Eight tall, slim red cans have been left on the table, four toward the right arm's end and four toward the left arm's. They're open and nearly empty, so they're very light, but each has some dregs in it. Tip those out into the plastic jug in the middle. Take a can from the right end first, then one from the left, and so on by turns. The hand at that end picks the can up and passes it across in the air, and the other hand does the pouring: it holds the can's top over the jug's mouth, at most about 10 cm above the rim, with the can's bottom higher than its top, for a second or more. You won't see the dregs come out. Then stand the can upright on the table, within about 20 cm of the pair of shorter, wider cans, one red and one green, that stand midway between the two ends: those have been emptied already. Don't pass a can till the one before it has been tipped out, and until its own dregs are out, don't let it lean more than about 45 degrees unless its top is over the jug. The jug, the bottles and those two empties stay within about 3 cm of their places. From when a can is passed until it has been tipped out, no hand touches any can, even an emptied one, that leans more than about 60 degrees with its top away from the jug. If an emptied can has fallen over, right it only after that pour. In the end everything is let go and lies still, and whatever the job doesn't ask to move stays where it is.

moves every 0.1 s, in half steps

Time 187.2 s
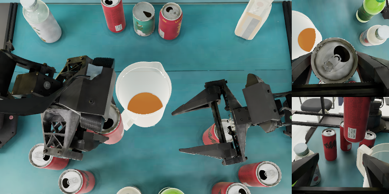C573 R512637272404522485485501599064 L483622274553584488479499402055

L548480477499504492490
L551484484499502490490
L555488484499502490490
L545484485499502490490
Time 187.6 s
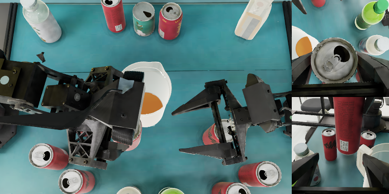C573 R512637272404522485485501599064 L491625271553584488478500402055

L537482489499502490490
L531478492499500490490
L526476496499500490490
L520474495499500490490
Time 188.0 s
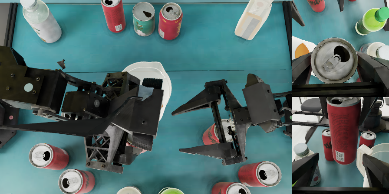C573 R512637272404522485485501599064 L497628270553584488478500402055

L518472497499500490490
L516472497499500490490
L516470497497500490490
L516470497497500490490
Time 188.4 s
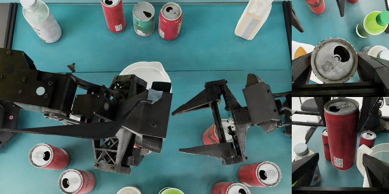C573 R512637272404522485485501599064 L500629270553584488478500402055

L512468499497500490490
L506466498499500490490
L504464500499500490490
L502462500499500490490
L502460500499500490490
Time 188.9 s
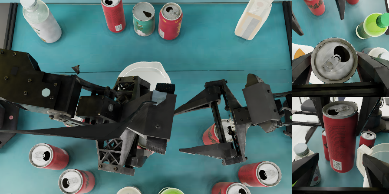C573 R512637272404522485485501599064 L501630269553584488478500402055

L502462500499500490490
L500468500499500492490
L498474502498500494490
L498480502
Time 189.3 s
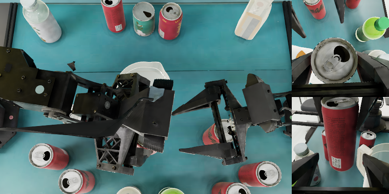C573 R512637272404522485485501599064 L501626269556582487478500402055

L498490502
L498496500
hold
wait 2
R480500497
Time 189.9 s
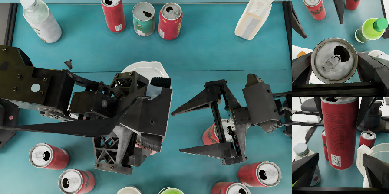C573 R512637272404522485485501599064 L501625269556582487478500403055

R462498493
R447494490
R439494488
R445496488
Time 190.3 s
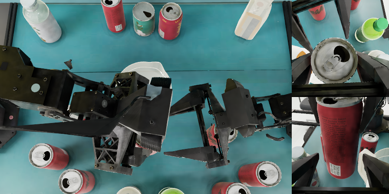C573 R504639271404523485485501599064 L501625269556582487478500403055

R451494490
R460492493
R470490494
R480490497498500504479
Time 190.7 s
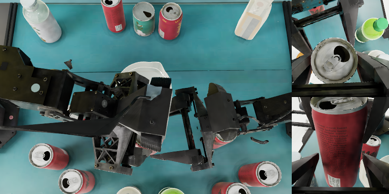C573 R499641270404524485485501599060 L501625269556582487478500403055

R488486497498500504479
R492484499498500504487
R494484500498500504489
R494484500498500504489
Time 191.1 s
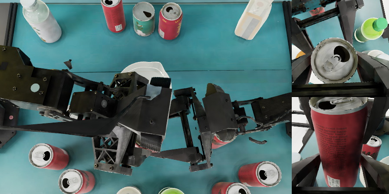C573 R498641270404523485485501599055 L501625269556582487478499402055

R494484500500500504489
R494486500 L502502500500500500514
R496488502 L502502500500500500511
R496490502 L502504500500500500508
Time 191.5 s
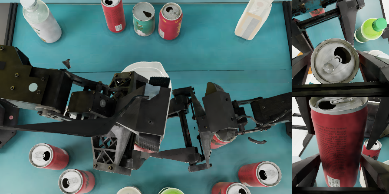C573 R497639269404522485484501599055 L501625269557581487477500403063

L502504500
L502506500
R502504502 L500506500
L478486504
L455468509500500498500
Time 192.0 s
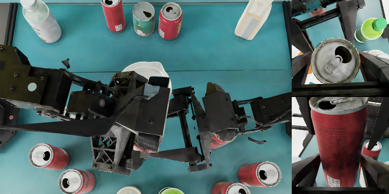C573 R497638269404521485484501599055 L500624269557581487477500403064

L447460510
R500504502492502497490 L441454512497500488500
R500504504484504497490 L437456511497500484500
R498504506484506497490 L443458512497500482500
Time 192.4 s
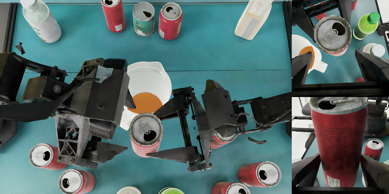C573 R497638269404521484485506599055 L491616271562577486477500403064

R495508512476508494490 L447462510496500476500
R493510514468510494490 L449466508494500469500
R493510518462512493490 L453470509492500465500
R493508520462514493490 L459474507493500463500
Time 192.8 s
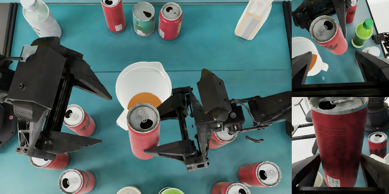C573 R497639270404522486492527596055 L481607273577562483478501403064

R493508520462514493490 L468484506494500469500
R491508519460514493490 L474490504496498474500
R489506519460512493490 L486500503497500488500
R489504519460512495490 L496508498
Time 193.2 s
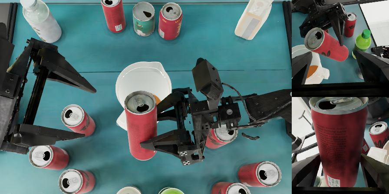C573 R496641272404523487501552585055 L477603274586548482478502402064

R489500519462512495490 L502516498
R489498517462512495490 L504518498
R489494517462514495490 L504516500
R489496519462514495490 L504516500
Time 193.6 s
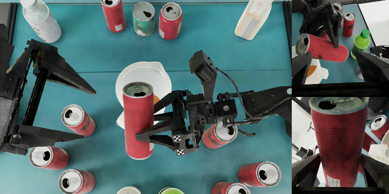C573 R494640274403523489509572569055 L476604273585549481478502403064

R489490519462514495490 L504514500
R486490521462512495490 L504510500
R487486519464512497490 L502508500
R489490517470510498490
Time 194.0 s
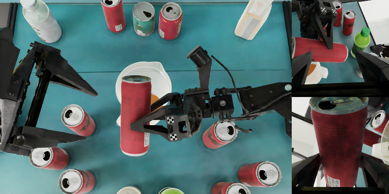C573 R492638276403523490515585550055 L477605273585550481478501403064

R491490513476508498490
R489490513478508496490
R489488513478508496490
R489488515476508498490
